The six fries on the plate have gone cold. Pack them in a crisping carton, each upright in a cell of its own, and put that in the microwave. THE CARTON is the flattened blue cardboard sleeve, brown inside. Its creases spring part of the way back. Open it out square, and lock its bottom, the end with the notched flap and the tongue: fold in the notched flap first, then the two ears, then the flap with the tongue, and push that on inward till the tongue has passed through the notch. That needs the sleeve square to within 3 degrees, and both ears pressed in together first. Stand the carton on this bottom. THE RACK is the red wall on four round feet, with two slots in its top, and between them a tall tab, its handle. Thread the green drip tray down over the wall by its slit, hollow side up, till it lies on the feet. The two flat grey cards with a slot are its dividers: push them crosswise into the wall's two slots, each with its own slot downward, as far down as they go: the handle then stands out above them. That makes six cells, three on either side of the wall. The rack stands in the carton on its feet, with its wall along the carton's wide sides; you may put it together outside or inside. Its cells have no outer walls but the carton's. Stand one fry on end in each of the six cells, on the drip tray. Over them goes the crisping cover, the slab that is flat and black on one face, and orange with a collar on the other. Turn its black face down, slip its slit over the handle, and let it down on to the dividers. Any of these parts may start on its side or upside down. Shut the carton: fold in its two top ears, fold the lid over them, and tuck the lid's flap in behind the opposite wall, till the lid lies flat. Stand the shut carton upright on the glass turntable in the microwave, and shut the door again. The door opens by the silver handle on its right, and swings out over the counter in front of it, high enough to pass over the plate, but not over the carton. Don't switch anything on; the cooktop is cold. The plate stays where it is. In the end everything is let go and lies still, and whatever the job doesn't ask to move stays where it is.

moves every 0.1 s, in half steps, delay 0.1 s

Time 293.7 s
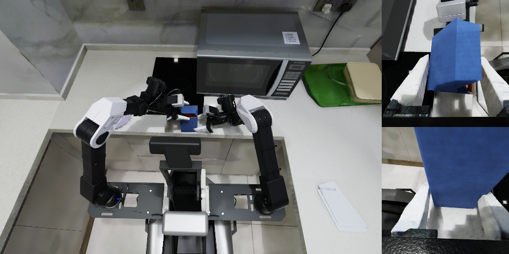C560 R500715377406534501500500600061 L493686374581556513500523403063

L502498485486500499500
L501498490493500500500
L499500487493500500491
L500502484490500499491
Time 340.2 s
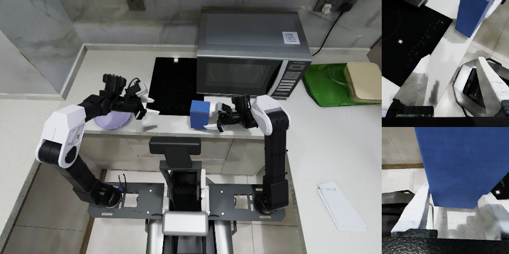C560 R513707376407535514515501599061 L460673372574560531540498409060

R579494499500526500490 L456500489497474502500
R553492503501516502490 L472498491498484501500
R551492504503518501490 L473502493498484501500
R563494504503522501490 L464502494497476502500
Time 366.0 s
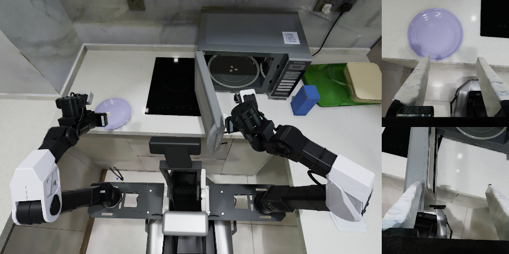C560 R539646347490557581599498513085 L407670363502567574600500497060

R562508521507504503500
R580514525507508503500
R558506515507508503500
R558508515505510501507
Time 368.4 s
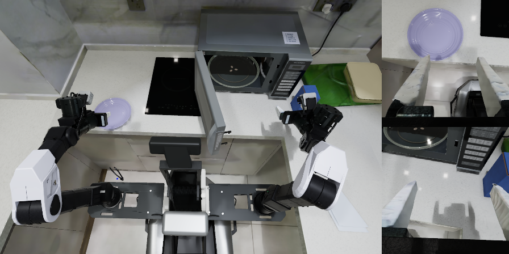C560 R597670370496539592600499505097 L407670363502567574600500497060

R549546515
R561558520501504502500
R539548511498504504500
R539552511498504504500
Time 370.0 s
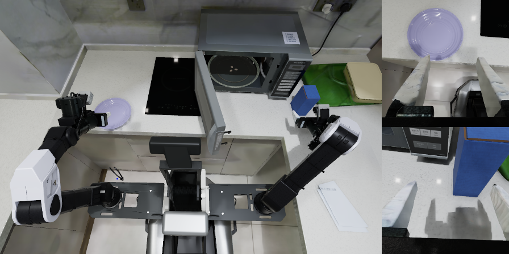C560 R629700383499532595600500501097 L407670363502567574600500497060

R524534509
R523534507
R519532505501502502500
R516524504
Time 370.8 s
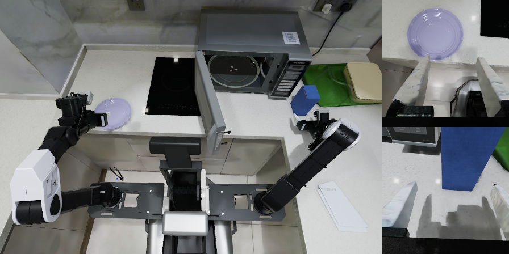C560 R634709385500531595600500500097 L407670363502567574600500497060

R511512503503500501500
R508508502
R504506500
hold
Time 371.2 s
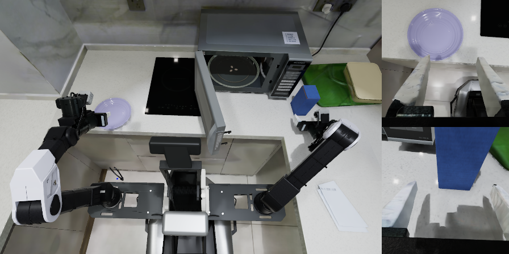C560 R636711385500530595600500500097 L407670363502567574600500497060

hold
hold
R504510519
R503518533
R501520530
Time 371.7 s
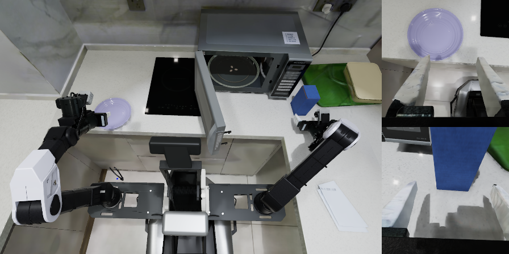C560 R637711386500530596600501500097 L407670363502567574600500497060

R498518527
R499514526
R499512526498502501500
R498512520
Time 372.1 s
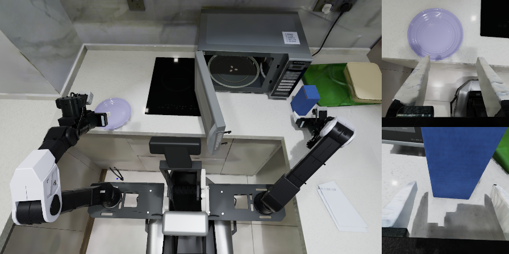C560 R638714392501529596600500499097 L407670363502567574600500497060

R496508516
R498506515
R499504517
R499504517
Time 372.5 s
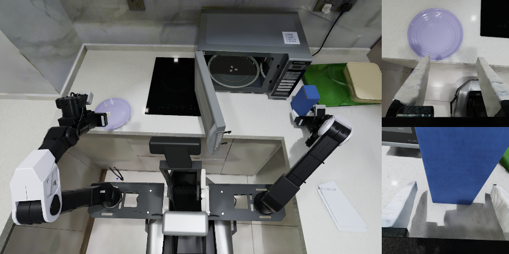C560 R638715395501530595600501499097 L407670363502567574600500497060

R496504516
R497504511500500500460
R499504505500500500460
R499502503500500500467
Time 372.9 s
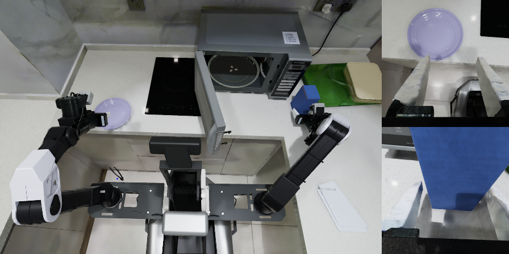C560 R637716397501530595600501499083 L407670363502567574600500497060

R498500501500500500486
R498500501500500500489
R499500503500500500489
R498500501500500500489
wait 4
R500490500
R500478500
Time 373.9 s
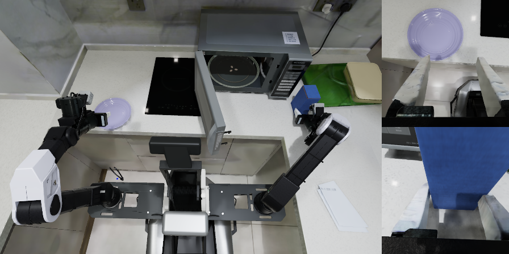C560 R637716397501530595600501499061 L407670363502567574600500497060

R495450496
R492420495
R472416484504500495490
R452426475506498494490
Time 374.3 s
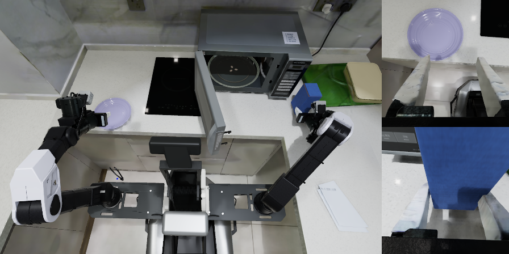C560 R636712396500533594600504499061 L407670363502567574600500497060

R438442470504496495490
R458458481504498495490
R456460484505498497490
R445462482
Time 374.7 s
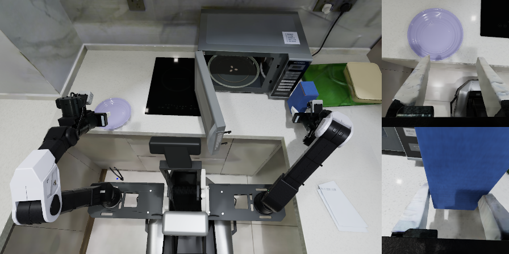C560 R626703391500532595600502499061 L407670363502567574600500497060

R430460477
R451464485504498495490
R450464490504498495490
R440466489504498495490
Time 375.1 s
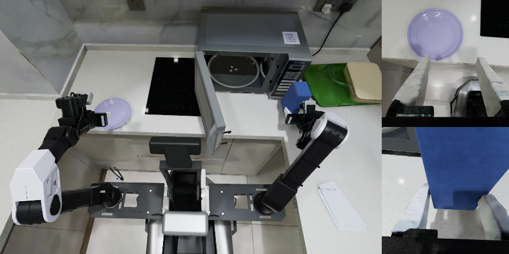C560 R616699388500532595600502499061 L407670363502567574600500497060

R423464488505494497490
R447470492505496497490
R446472495505496497490
R438474497
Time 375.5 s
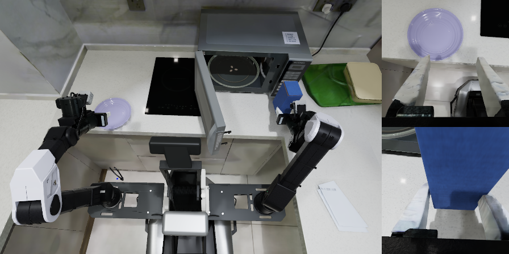C560 R605696386498532595600501501061 L407670363502567574600500497060

R422472498503496498490
R443476499503494498490
R442476504505494497490
R435482508
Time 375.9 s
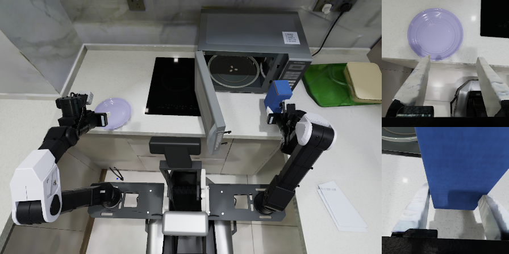C560 R593694385499533595600501501061 L407670363502567574600500497060

R416482511503494498490
R439484506504494500490
R442486512504494500490
R440492520
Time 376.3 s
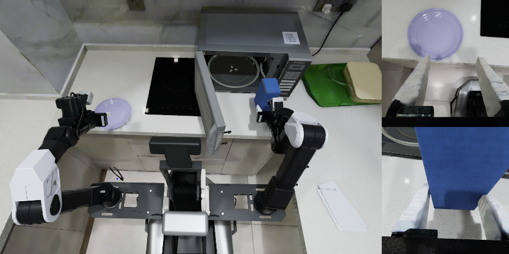C560 R581692387498532595600500502061 L407670363502567574600500497060

R422494526502494499490
R444494519502494499490
R449498528504494500490
R448502542
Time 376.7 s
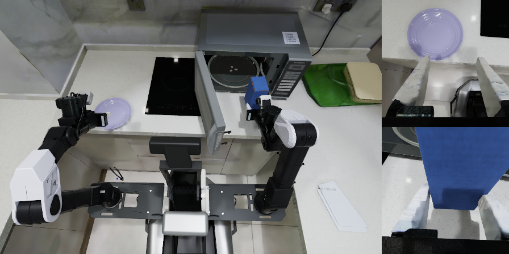C560 R570693390497532595600500504061 L407670363502567574600500497060

R437508551
R457506533
R475504543
R487500564
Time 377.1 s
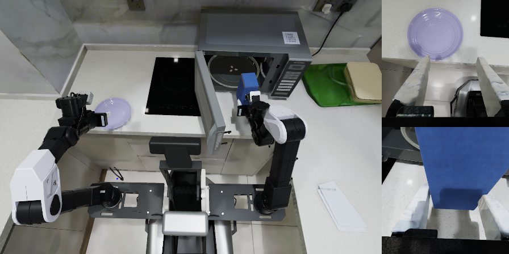C560 R561694398495532595600500505061 L407670363502567574600500497060

R493494558
R495498559
R494498569
R497494553
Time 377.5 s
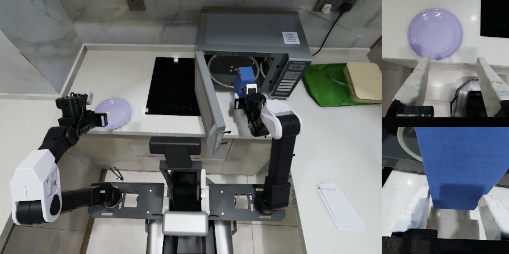C560 R559695409496532595600499505061 L407670363502567574600500497060

R497496553
R495498566
R496494551
R496498549
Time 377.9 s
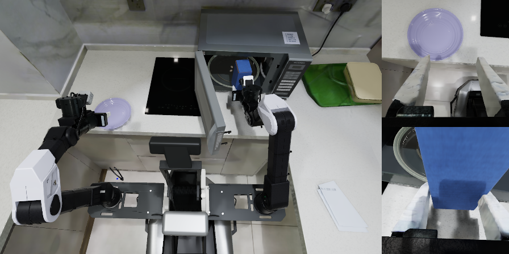C560 R558695419496532595600500505061 L407670363502567574600500497060

R497498558
R496494568
R497496565
R500498539
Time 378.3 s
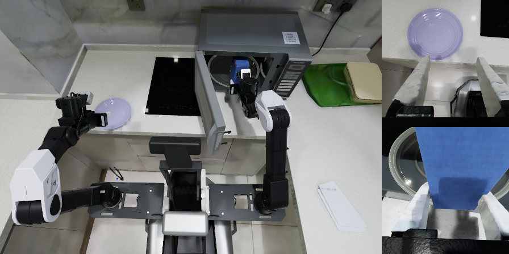C560 R556696430496532595600499505061 L407670363502567574600500497060

R502498534
R501496537
R502492538
R502494527
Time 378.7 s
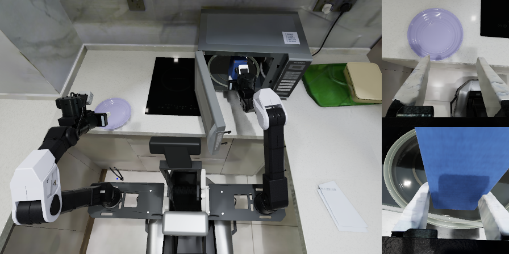C560 R555697437496532595600499505061 L407670363502567574600500497060

R504500519
R504504514
R504504511
R504502511
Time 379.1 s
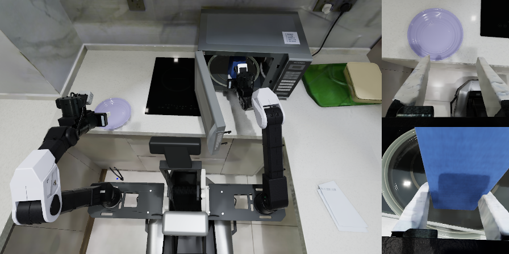C560 R555699439496532595600499505061 L407670363502567574600500497060

R505504509
R505508504
R505508501
R505506501
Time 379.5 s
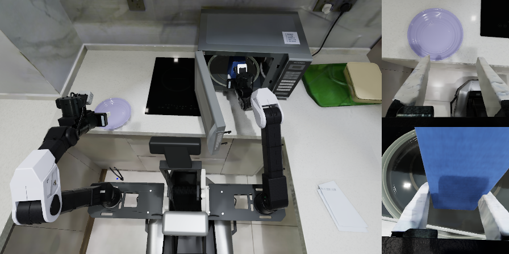C560 R555699441496530595600500505061 L407670363502567574600500497060

R505504501
R505504501
R506506499
R506506499
R505504501
R504502500
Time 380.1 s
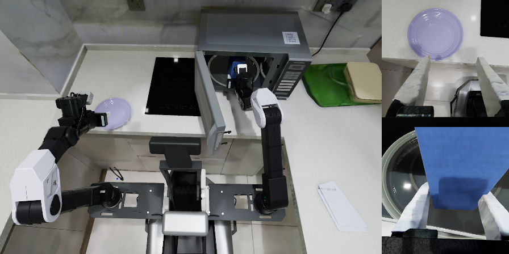C560 R555699441495530595600500505061 L407670363502567574600500497060

R504502500
R504502500
hold
hold
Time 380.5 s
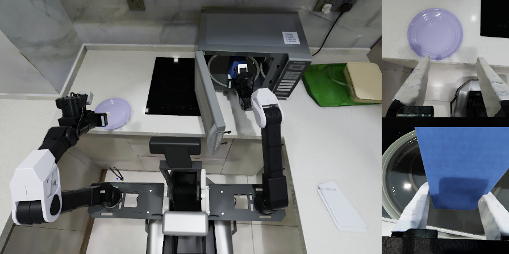C560 R555699441495530595600500505061 L407670363502567574600500497060

hold
hold
R500502500497500499529
R500502500497500499529
R498498501500498500519
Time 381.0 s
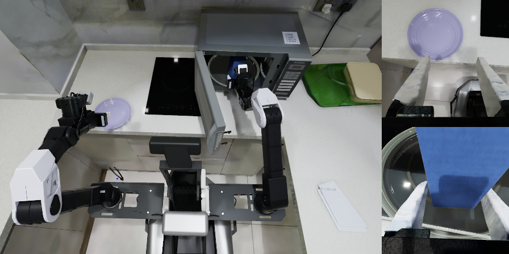C560 R556700441496531595600500505070 L407670363502567574600500497060

R497492502
R497492502
R496494500
R496496500
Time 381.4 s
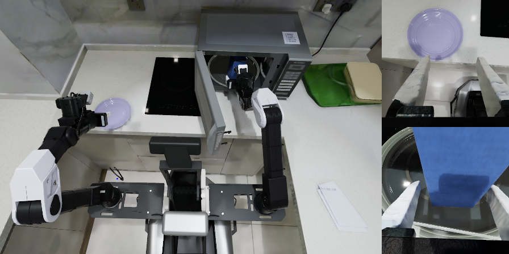C560 R556701441496532595600500505088 L407670363502567574600500497060

R498494478
R500492453
R501488439
R503484438
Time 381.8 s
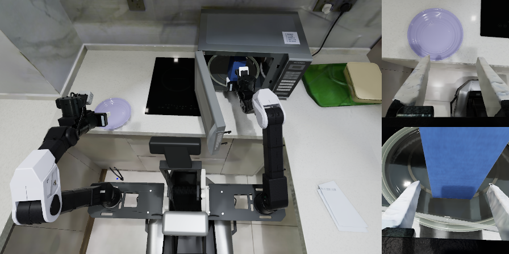C560 R556700437496531595600500505088 L407670363502567574600500497060

R504480432
R504480425
R504482437
R509482437
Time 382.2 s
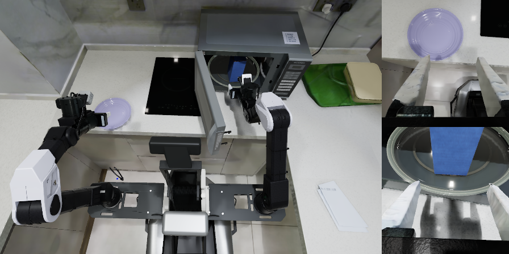C560 R558698423495532595600500505088 L407670363502567574600500497060

R512482430
R513484427
R509484448
R508486458
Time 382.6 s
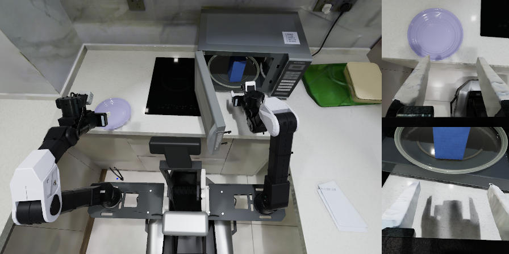C560 R559696411495532595600500505088 L407670363502567574600500497060

R507490461
R508492463
R507492468
R507494473
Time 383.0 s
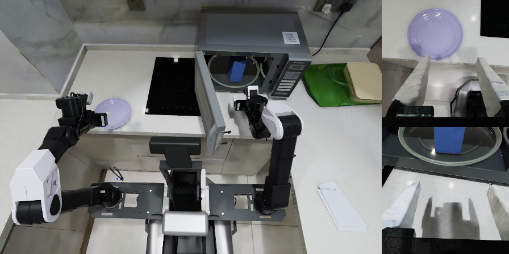C560 R560695404495531595600500505088 L407670363502567574600500497060

R506496478
R505496481
R503496482
R505498481
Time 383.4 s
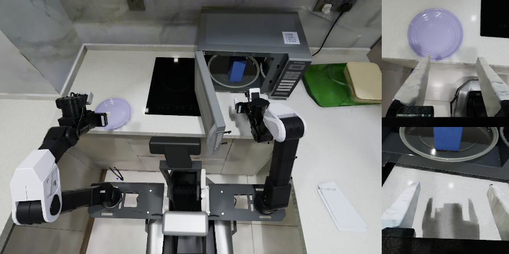C560 R561694401495531595600500505088 L407670363502567574600500497060

R505498481
R504500488
R501500495
hold
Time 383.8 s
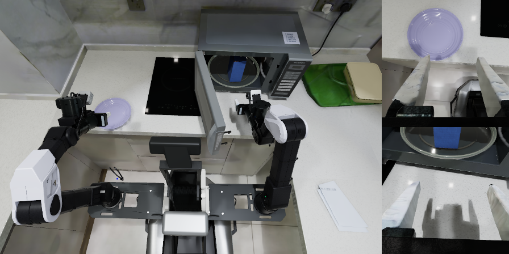C560 R562694398495531595600500505088 L407670363502567574600500497060

hold
hold
hold
hold
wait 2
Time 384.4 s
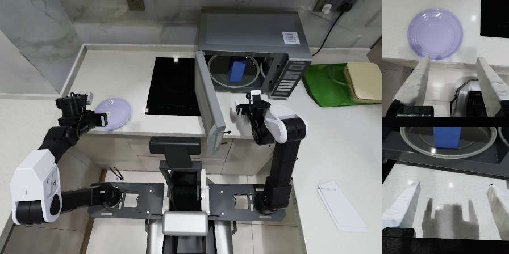C560 R562694398495531595600500505088 L407670363502567574600500497060

R490458483497500499500
R477416465495500499500
R462372455501496502500
R454354451507494503500
R455362443504496502500
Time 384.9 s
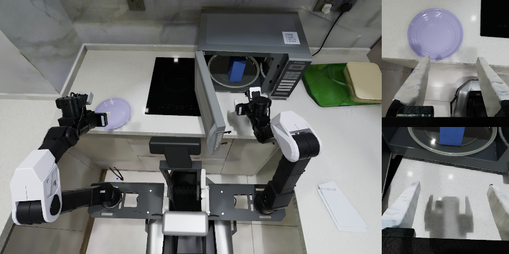C560 R558684390495540592600498506088 L407670363502567574600500497060

R450368439501496502500
R447376434499494503500
R444382429499494503500
R440396424497494502496
